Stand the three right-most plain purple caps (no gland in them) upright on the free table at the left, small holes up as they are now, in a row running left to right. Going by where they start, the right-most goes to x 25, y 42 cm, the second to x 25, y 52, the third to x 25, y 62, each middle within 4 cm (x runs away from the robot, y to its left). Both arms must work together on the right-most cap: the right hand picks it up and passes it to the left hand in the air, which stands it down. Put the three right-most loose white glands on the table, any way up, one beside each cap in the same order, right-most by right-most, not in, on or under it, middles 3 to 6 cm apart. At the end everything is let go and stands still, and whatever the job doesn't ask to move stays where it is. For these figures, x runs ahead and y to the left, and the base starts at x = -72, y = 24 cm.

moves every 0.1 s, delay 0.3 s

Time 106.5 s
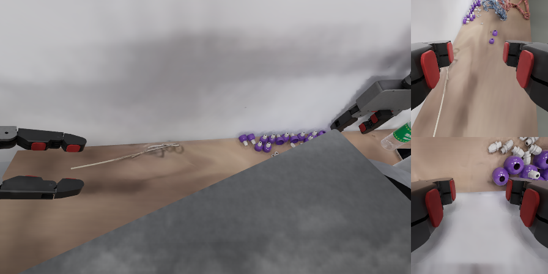C556 R659679379500599510400500498106e665548303 L415618308576561521524504403106e338580224 E475555

R498507497500507500500
R498508497500507500500
R499509499500504500500
R500509500
R500507500
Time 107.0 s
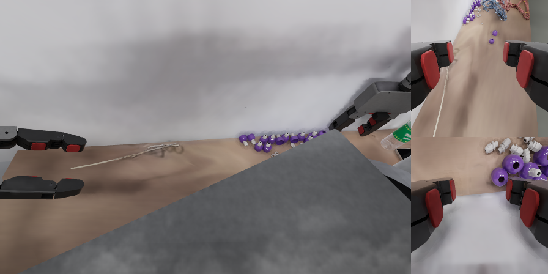C556 R658682378500599510400499508106e665548304 L415618308576561521524504403106e338580224 E475555

R500506500
R500503500
R499502500
R505501499500502500500
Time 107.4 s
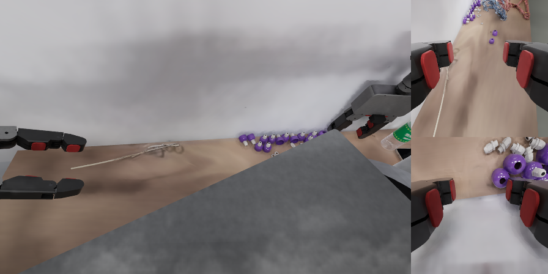C556 R658685378500599510400499508106e665548304 L415618308576561521524504403106e338580224 E475555

R511500498500504500500
R514500497500504500500
R513500497500504500500
R513500497500504500500
